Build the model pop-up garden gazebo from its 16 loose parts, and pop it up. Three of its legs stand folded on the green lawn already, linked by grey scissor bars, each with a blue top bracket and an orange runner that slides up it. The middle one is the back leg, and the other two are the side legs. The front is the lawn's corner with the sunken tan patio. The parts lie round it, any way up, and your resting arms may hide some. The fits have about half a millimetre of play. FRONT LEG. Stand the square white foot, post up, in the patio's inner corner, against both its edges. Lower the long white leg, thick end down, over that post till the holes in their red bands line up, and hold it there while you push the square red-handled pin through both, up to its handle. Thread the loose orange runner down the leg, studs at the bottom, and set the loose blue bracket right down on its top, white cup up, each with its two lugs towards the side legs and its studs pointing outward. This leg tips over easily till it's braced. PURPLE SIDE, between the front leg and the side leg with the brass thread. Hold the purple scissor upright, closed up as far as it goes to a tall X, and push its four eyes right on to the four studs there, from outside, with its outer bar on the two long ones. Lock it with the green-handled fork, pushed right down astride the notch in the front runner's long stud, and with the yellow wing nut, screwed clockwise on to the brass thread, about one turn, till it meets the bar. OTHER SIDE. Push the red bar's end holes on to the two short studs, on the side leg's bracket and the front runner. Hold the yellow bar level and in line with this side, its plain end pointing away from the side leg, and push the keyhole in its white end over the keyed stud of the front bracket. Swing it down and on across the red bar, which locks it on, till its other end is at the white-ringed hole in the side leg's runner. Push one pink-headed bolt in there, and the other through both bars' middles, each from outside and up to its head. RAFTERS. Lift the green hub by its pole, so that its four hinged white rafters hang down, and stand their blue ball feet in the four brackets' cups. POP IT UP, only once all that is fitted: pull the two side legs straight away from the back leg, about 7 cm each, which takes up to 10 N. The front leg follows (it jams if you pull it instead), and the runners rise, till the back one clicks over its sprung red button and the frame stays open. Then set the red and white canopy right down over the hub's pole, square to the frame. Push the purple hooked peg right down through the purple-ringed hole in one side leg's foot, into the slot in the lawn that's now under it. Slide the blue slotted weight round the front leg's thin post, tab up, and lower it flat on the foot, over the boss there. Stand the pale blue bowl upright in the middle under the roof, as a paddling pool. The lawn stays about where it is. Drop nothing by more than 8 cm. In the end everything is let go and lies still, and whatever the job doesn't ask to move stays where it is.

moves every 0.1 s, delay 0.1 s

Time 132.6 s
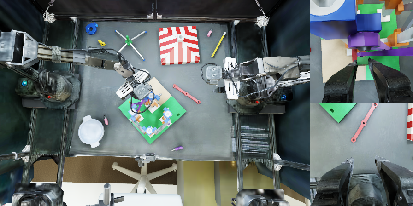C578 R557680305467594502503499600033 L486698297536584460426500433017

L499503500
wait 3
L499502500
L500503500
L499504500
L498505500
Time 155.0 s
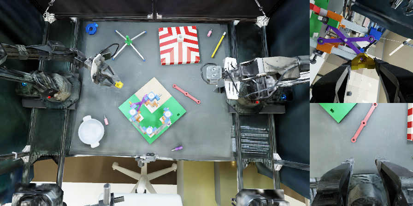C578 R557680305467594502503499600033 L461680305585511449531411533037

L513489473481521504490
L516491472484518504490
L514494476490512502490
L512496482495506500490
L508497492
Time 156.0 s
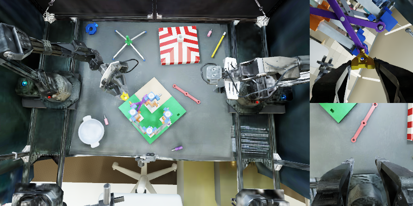C578 R557680305467594502503499600033 L468676292567501426548423543037

hold
hold
hold
hold
L501500498
L502500497
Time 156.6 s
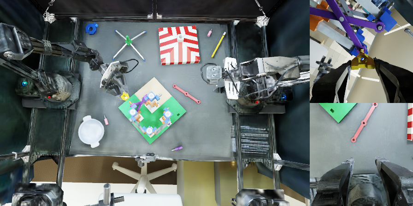C578 R557680305467594502503499600033 L468676292568500426547423544037

L503500496501500501490
L503500496
L502500498
hold
L502498499
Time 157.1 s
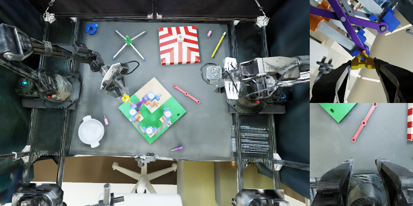C578 R557680305467594502503499600033 L469676290567501426548424543037

L504498498
L504498497
L505498497
L505499497
L505499497
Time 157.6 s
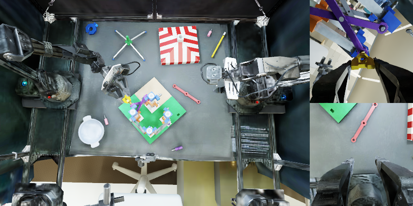C578 R557680305467594502503499600033 L470676289568501426548424543037

L505500497
L500500500
L500500500
L500500501
L499501501
L498501501
L497501502
L497500502
L498501501516500483490
L499501501532500465490
L500500499541500455490
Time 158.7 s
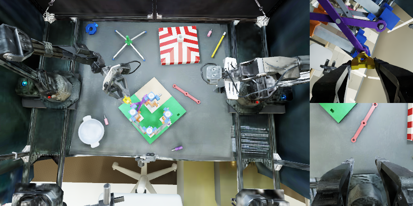C578 R557680305467594502503499600033 L470676289568501426537413533037

L500500499543500454490
L501498499544500453490
L501497499544501453490
L500498498544501453490
L500498498544501453490
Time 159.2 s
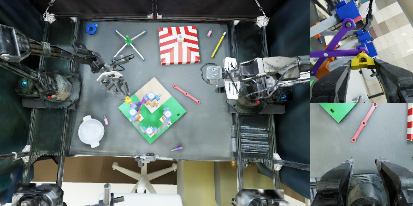C578 R557680305466594502503499600033 L471676289568499427464412468037

L500498498544501453490
L500499497544500453490
L500499496543500453490
L500499497543500454490
L499500497542501455490
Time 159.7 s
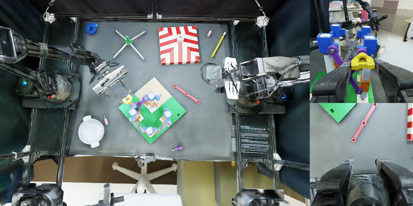C578 R557680305466594502503499600033 L472675289567499426426500433037

L498499498542501455490
L497500499542500454490
L497500499541500455490
L499500498541500455490
L500501497541501455490
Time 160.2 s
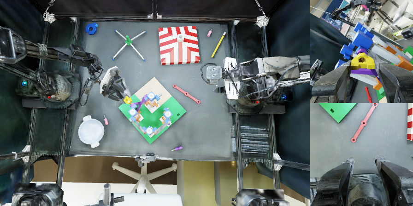C578 R557680305466594502503499600033 L472674289566500425463587468037

L501502496541501455490
L501501495540501455490
L501501496540501456490
L500501496541501456490
L499501497541501456490
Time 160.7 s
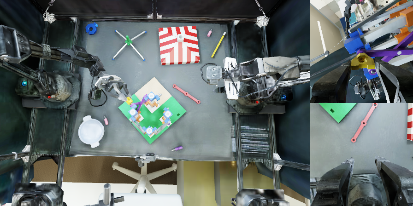C578 R557680305466594502503499600033 L472674288566501425537586534037

L499501497542501455490
L499502497535501463490
L499500498528501470490
L499500498525502473490
L499501498525502474490
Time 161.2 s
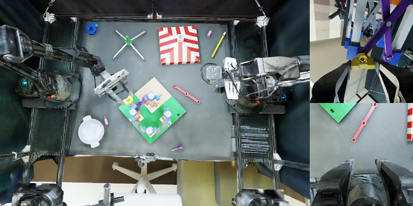C578 R557680305466594502503499600033 L471675287568501426572518567037

L500501498525501473490
L499501498525501474490
L499501498522501477490
L500501498520501480490
L499501498512501488490
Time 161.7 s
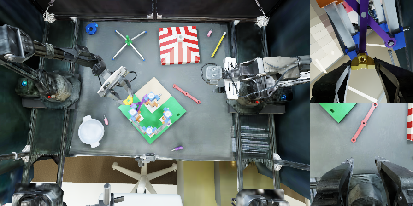C578 R557680305466594502503499600033 L472675287568501427568462563037

L499501498505501495490
L499501498
L499501498
L500500500500500500490
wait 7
L500500500500500500514
L500499500500500500514
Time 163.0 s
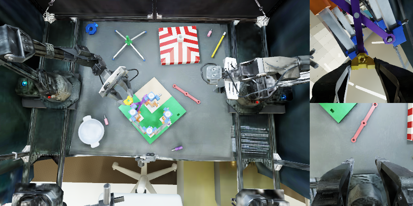C578 R557680305467594502503499600033 L472675287568501427565453560037

L500500500500500500512
hold
hold
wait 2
L501500502485500517500
L501500503470500533500
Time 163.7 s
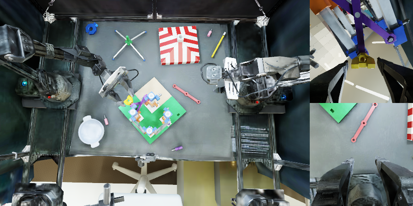C578 R557680305467594502503499600033 L472675287568501427566456561049

L500500502461500542500
L500501501460500544500
L499502500459500544500
L498501500459500545500
L497501499459499545500
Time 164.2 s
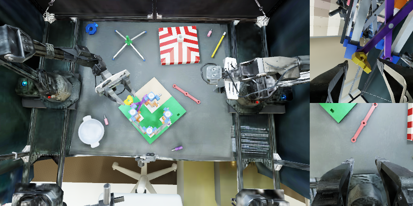C578 R557680305467594502503499600033 L472674287566501425567543560049

L497501499459499545500
L497502497459500545500
L497501497458500545500
L496502498458500545500
L497501499459499545500
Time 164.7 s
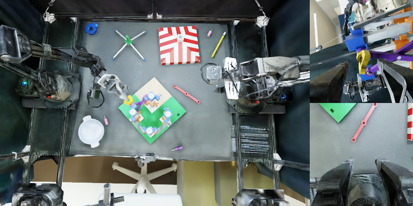C578 R557680305467594502503499600033 L473673288566500425511599510049

L497501499459499545500
L497501499459499545500
L497502498459500545500
L497502498459500545500
L498501498474500529500
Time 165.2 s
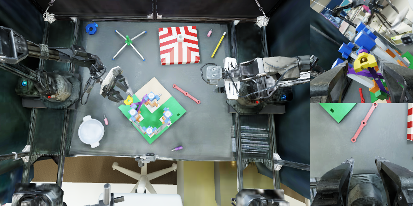C578 R557680305467594502503499600033 L473674288566499425445567450049

L500499500490500511500
L500498500498500502460
L500499500499500501460
L500499501500500501463
L500498501500500500464
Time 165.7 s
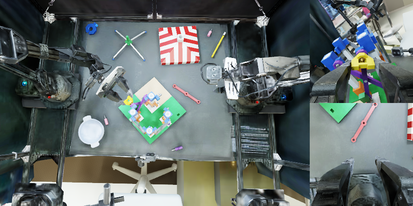C578 R557680305467594502503499600033 L473674288566499425435548442037

L500499500500500500463
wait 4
L500499500516500482490
L501499499532500465490
L502500498534500463490
L503500497528500468490
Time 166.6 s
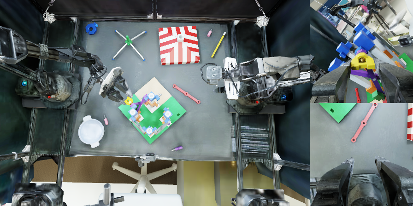C578 R557680305467594502503499600033 L473674288566500425451577458037

L502499497524500472490
L501500498523500473490
L499501498523500473490
L498501498523500473490
L498501498523500473490
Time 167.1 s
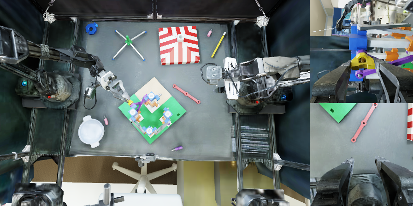C578 R557680305467594502503499600033 L473674287566501425496600498037

L500501497523500474490
L500501496523501474490
L501502495523501474490
L502502494523501473490
L502502494524501474490
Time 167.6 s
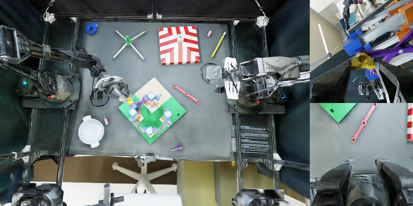C578 R557680305467594502503499600033 L473674287567502426539585537037

L501502495524501474490
L501502496524502474490
L500502497525502473490
L499503497525502473490
L499503498525501473490
